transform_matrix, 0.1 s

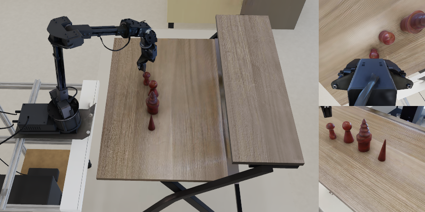R 269 175 101, 2 1 -100, -53 -85 -2, 46. Camera 291 -684 1016, 2 59 -80, 100 -2 1
matrix: 0.846 -0.534 0.021 0.269 -0.534 -0.846 0.009 0.175 0.014 -0.019 -1.000 0.101; gripper: 0.046

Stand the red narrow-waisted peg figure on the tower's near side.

matrix: 0.841 -0.541 -0.017 0.264 -0.541 -0.841 -0.002 0.171 -0.013 0.011 -1.000 0.080
